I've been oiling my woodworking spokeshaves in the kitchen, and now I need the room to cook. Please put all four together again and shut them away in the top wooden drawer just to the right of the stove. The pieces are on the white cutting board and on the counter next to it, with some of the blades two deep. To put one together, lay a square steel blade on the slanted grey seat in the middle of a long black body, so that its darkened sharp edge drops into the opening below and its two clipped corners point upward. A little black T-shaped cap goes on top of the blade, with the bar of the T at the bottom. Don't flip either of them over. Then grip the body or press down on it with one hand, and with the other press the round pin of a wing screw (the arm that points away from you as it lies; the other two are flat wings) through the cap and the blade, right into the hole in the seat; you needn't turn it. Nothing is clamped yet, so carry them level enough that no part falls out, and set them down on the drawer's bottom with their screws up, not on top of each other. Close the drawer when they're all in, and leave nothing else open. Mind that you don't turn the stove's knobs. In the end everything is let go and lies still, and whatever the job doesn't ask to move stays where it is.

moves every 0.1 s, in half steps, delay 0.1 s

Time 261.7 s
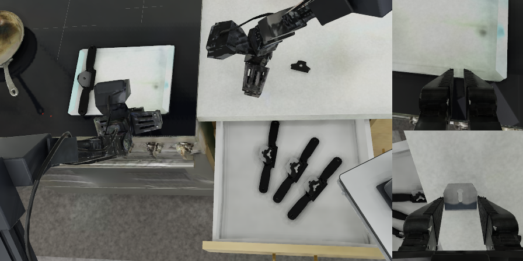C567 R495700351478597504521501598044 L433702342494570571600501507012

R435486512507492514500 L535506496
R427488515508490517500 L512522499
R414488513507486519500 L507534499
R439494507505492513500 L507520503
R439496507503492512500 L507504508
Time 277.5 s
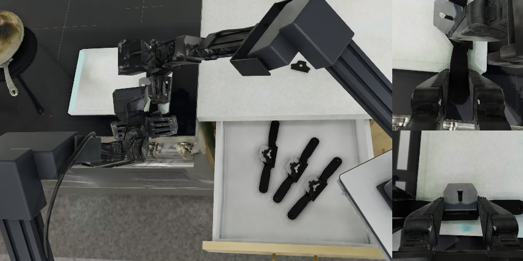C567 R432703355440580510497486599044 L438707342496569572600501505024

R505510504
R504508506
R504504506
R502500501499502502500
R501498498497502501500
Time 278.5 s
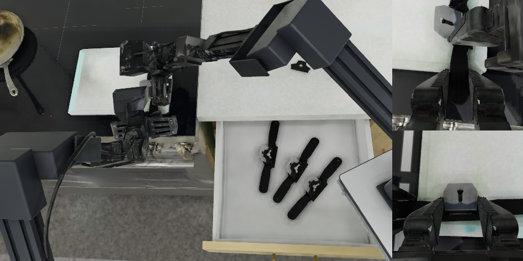C567 R432704355440580506499492600044 L438707342496569572600501505024

R504508502477498498500
R502504501485498500500
R504502502492498498500
hold
hold
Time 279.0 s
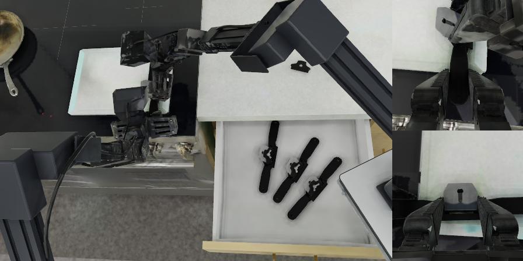C567 R433705355440580497498502600044 L438707342496569572600501505024

hold
hold
hold
hold
hold
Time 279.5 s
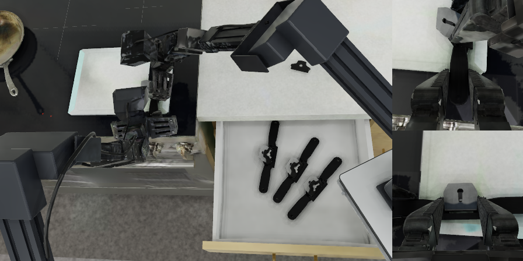C567 R433705355440580496497503600044 L438707342496569572600501505024

R500500500500500500514
R500500500500500500510
R500500500502500501505
hold
R499500502
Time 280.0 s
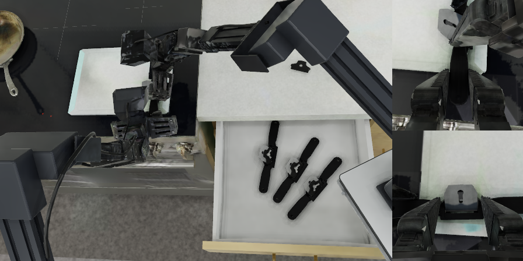C567 R433705355440580496498503600053 L438707342496569572600501505024

hold
hold
hold
R535470501496506498482
R571440504494510495482
R583434516491522491489
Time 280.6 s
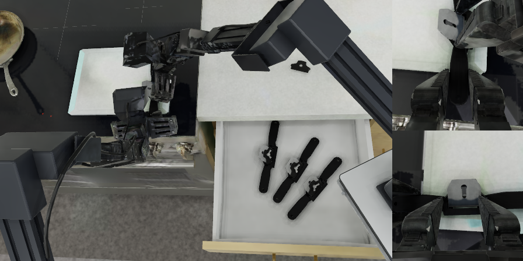C567 R438703353442581495499505600038 L438707342496569572600501505024

R586448529485534489500
R584474524483538483500
R580482517483536483500
R577482518485536484500
R579482519487538485500
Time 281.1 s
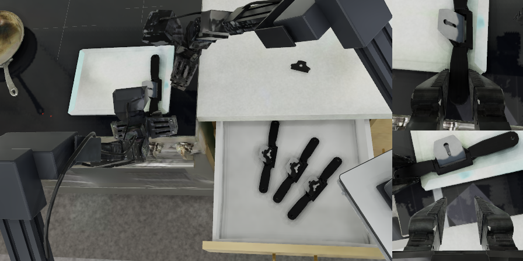C567 R455698357451587499528517595036 L438707342496569572600501505024

R581484520487540485500
R581486520489540486500
R580488522490540484500
R581488520492540485500
R579490519491540487500
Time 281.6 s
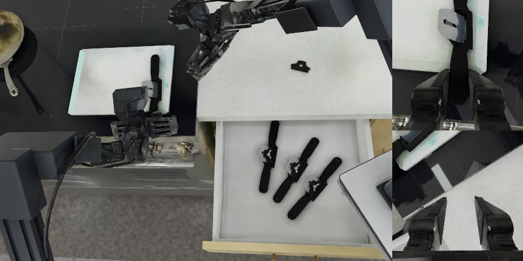C567 R471697360462592503559522578036 L438707342496569572600501505024

R579492519491540487500
R579494519493542486500
R582496518493542486500
R582496518495540487500
R581498520495542487500
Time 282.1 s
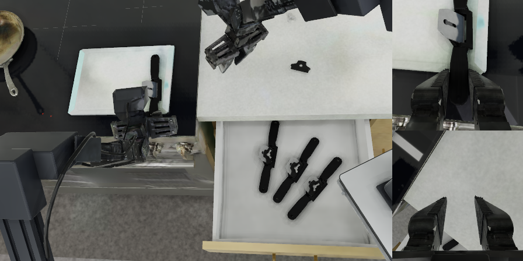C567 R487697363473596507583520553036 L438707342496569572600501505024

R580500517497542488500
R580500517497542488500
R581502516497542488500
R581504516499542488500
R581506516499542488500
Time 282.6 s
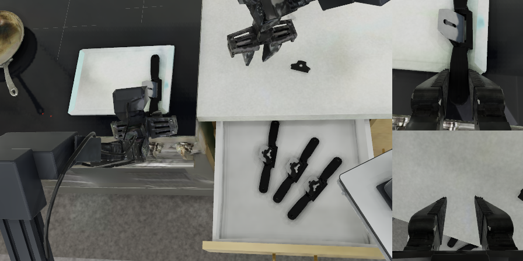C567 R503699367484598510597513520036 L438707342496569572600501505024

R581506516499542488500
R581506516501542489500
R581506516501544489500
R582508514501542489500
R574506512502538492500
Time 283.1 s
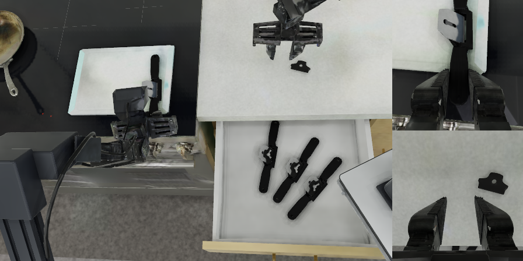C567 R519701370496599512599506486036 L438707342496569572600501505024

R558506509501526494500
R540514505501516494500
R526524501500512496500
R522530499500508496500
R523532498499506497500
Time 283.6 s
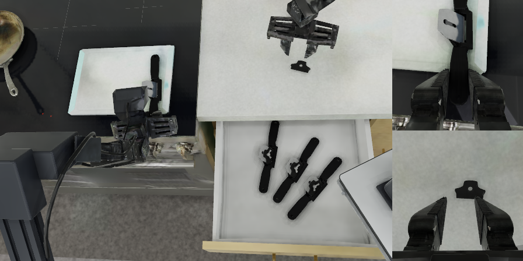C567 R526703372500599514596504472036 L438707342496569572600501505024

R521528497499506497500
R520526496499506497500
R520526494497506497500
R520526494497506497500
R520524496497506497500
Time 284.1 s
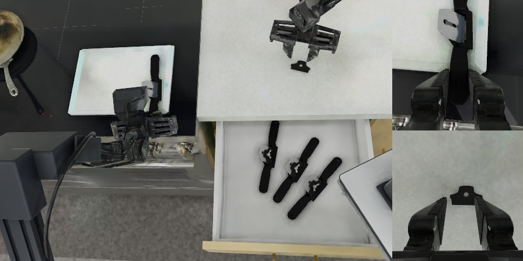C567 R528707372501599514595503468036 L438707342496569572600501505024

R516516499
R513512500
R511508501
R508506502
R508506502
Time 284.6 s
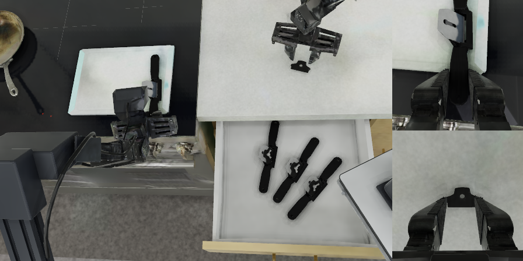C567 R529709372502599513594502467036 L438707342496569572600501505024

R507506499
R504504502
hold
hold
hold
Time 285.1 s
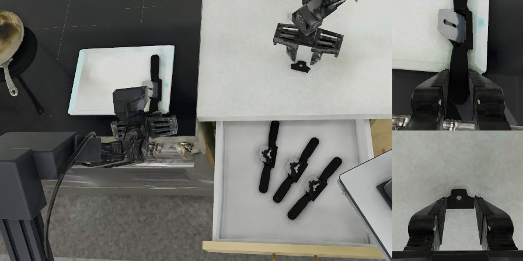C567 R530709372503599513594502466036 L438707342496569572600501505024

hold
R500506504
R499510506
R498514508
R497510505
R498510504
R498514499
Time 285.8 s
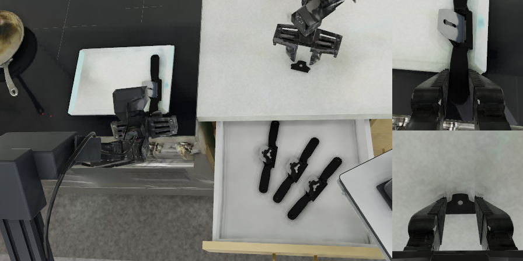C567 R530712373503599513594502466036 L438707342496569572600501505024

R498514499
R499506502
R500504500
R498506499
R499506497
R499506497
R499506497
R499506497
R500504496
R500504496
R500504496
R500504496
R500506496
R500506496
R500504496
R502504496500500500480
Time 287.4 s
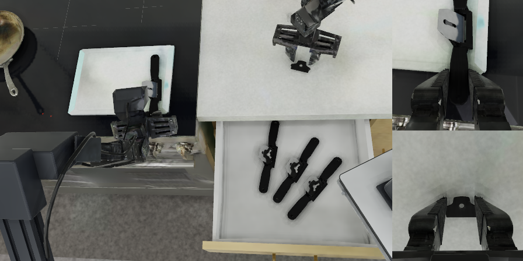C567 R530713374503599514594502466035 L438707342496569572600501505024

R500506496500500500480
R503504495498500499488
R501504494498498499494
R502504492498498499494
R501504494498498499494
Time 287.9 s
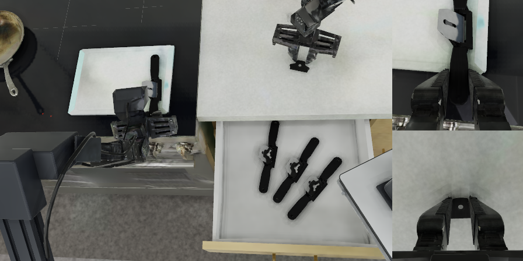C567 R530713374502599514594503466022 L438707342496569572600501505024

R501504494498500499504
R501504494
R502478492
R502454492
R500454496
R497466501
R498482499
R498486499
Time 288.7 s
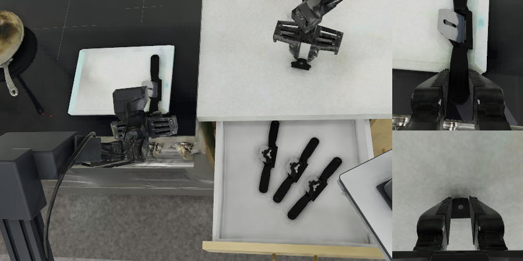C567 R530709373503599513594501466022 L438707342496569572600501505024

R497484501
R497484501
R498490499
R498494499
hold
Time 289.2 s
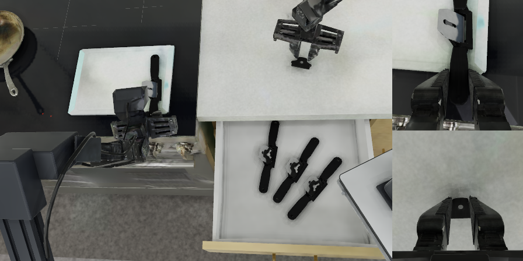C567 R530707373503599513594502466022 L438707342496569572600501505024

hold
hold
hold
R476492495500484504500
R451486492498468510500
R432482490499460513500
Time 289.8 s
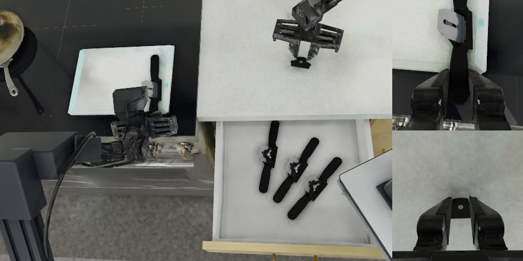C567 R528706372500599513597503475022 L438707342496569572600501505024

R423480491500458515500
R422476497503460517500
R422474501505462518500
R421474503505462518500
R421476505507462519500
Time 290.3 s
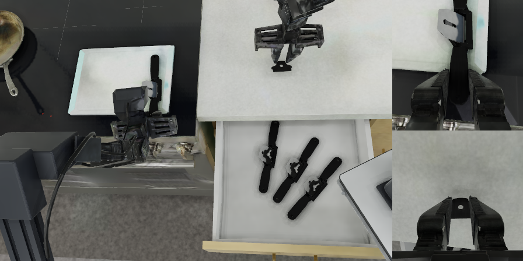C567 R513702368486599509599514508022 L438707342496569572600501505024

R420476502507460519500
R420476502509462519500
R420476500510462520500
R419476500510462520500
R420476502512462521500
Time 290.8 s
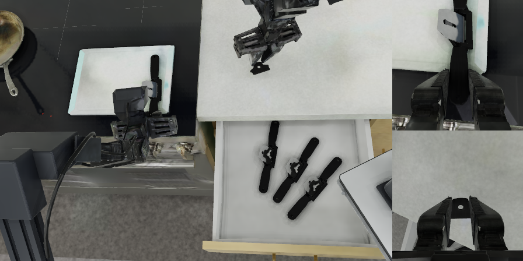C567 R498699366471595506588524541022 L438707342496569572600501505024

R418478501512464521500
R419484500513464519500
R420488496513464519500
R421492494513464519500
R422496492513464519500
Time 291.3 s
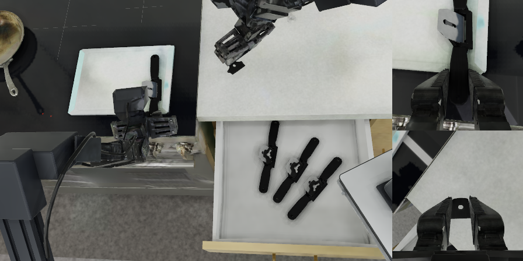C567 R482694365456589505567529568022 L438707342496569572600501505024

R424498493516466518500
R423500491518466519500
R420500492519466520500
R418500491519468520500
R420500492519470520500
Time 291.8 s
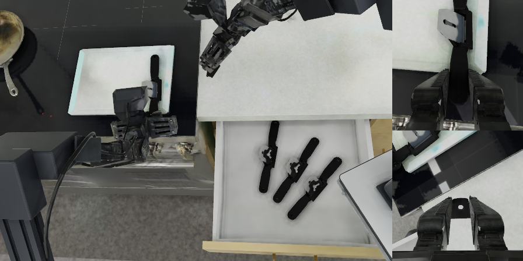C567 R468693362443582503540524588022 L438707342496569572600501505024

R420500492519470520500
R420500492522470519500
R421502490524470520500
R419504489526472521500
R419502489526474521500
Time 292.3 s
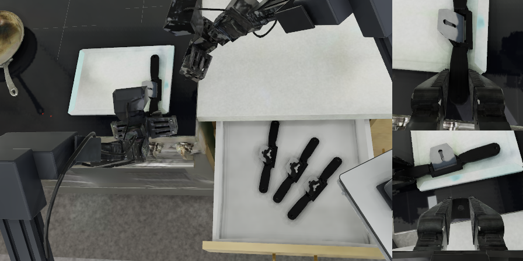C567 R453692360432573503513509599022 L438707342496569572600501505024

R417502488526476521500
R422504488525478518500
R443506489516484514500
R455510492508492510500
R462520491506494507500
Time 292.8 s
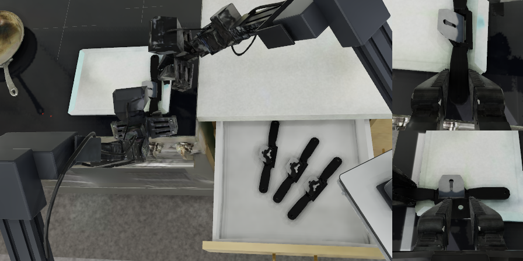C567 R441693358424565503497492600022 L438707342496569572600501505024

R465522490504496506500
R468520487502496505500
R472514489502498505500
R475514493
R475512493503498503500
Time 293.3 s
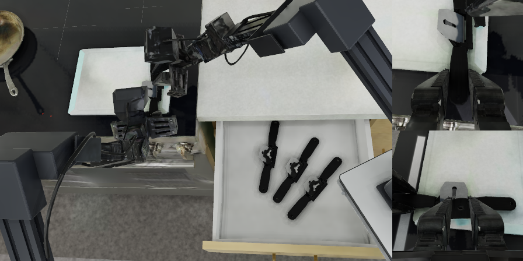C567 R437697357423563504495488599022 L438707342496569572600501505024

R475512493
R477514492502496505500
R481510493
R485508495
R485502495
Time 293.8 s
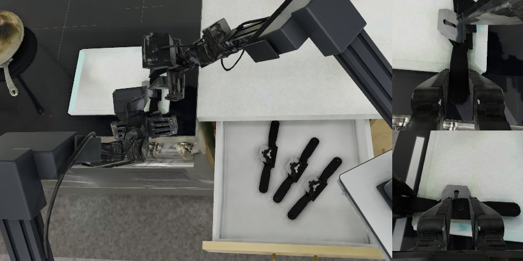C567 R435699356422562504494486599022 L438707342496569572600501505024

R487502494
R488500497
R488502497
R489500495
R493500497
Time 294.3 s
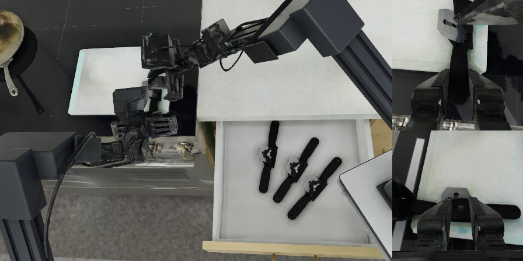C567 R434699356421562503493486599022 L438707342496569572600501505024

hold
hold
hold
hold
R489500499498504499500
R477502498499508497500
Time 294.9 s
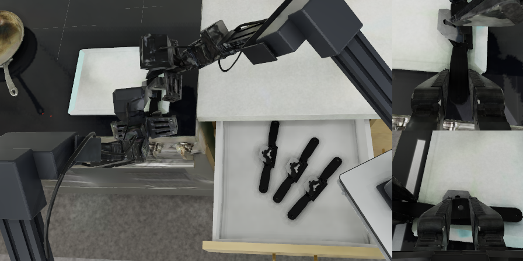C567 R433699356421561503494487599022 L438707342496569572600501505024

R480504495501506498500
R490508493
R499510497
R506512505
R506514505
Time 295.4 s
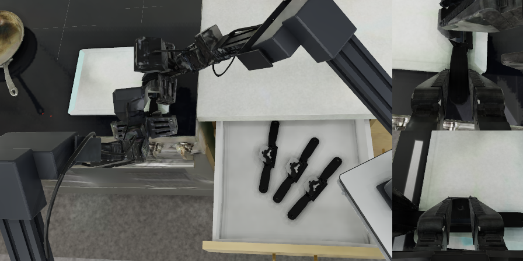C567 R430701355421562505497487599022 L438707342496569572600501505024

R505510504
R504504506
R504500502500500500500
R503500499498500499500
R504502495496500498500
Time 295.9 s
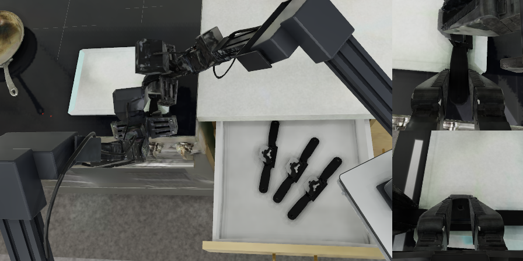C567 R430702354422562505496488599022 L438707342496569572600501505024

R504502495
R503502499489500499500
R504502502482500501500
R504504502478498499500
R501504503478498499500
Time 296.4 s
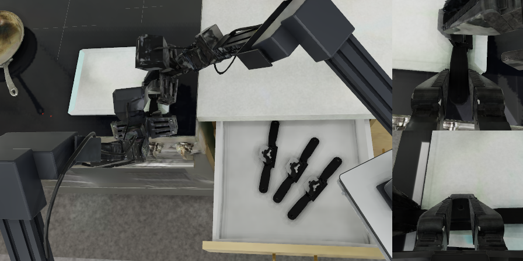C567 R430702354421562499498498600022 L438707342496569572600501505024

R502504505489498499500
R504502506500498500500
R507502510
R505502509
R505500509
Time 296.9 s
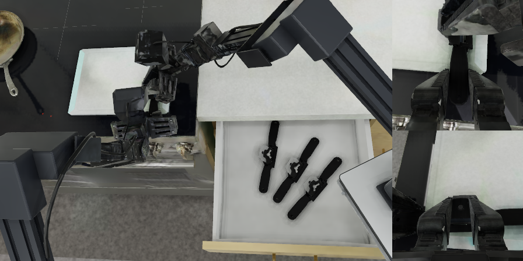C567 R430702354421562495497503600022 L438707342495569572600501505024

R507500510
R505500509
R505500509
R506502507
R504500506
R504500506
R505502504
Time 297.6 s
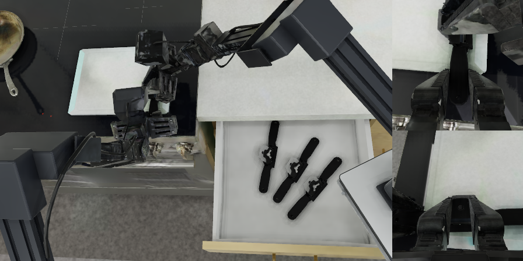C567 R430702354421562496497503600022 L438707342496569572600501505024

R505502504
R505502504
R505502504
R503502503
R503500503
R503502503
R503502503
R503502503
R503500503
R503500503
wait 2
R502500505
R501498512
R501498512
R497500505
R493498497
R495500496
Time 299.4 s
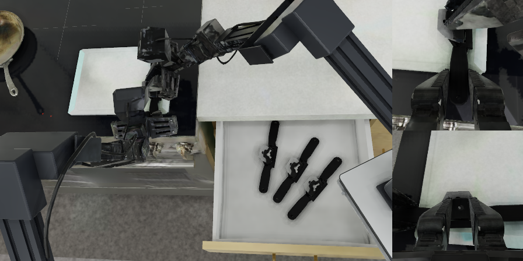C567 R431702356422562496497502600022 L438707342496569572600501505024

R495500497
R495500497
R495500496
R495500497
R495500497
R495500497
R495500496
R495500496
hold
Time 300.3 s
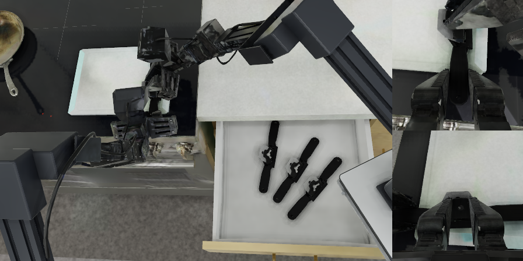C567 R431702356421562496497503600022 L438707342496569572600501505024

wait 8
R497500497
R496502494
R496504494
R498502495
R500502496
R500502496
R500502496
R500502496
R500502496
R500502496
R500500496
R498500495
hold
hold
hold
R499502497
hold
R500502496
R500502496500498500514
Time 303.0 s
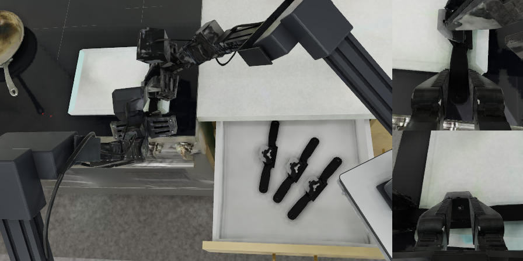C567 R430702356421562497497502600022 L438707342495569572600501505024

R501502498501500498514
R501500498501500498510
R499498497
R497496497
R497496497
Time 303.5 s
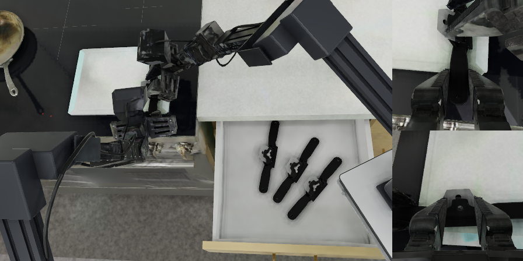C567 R431703356422563497497502600034 L438707342495569572600501505024

R496494498
R500496500
R499496502
R532466508499504497500
R564436514501508494500
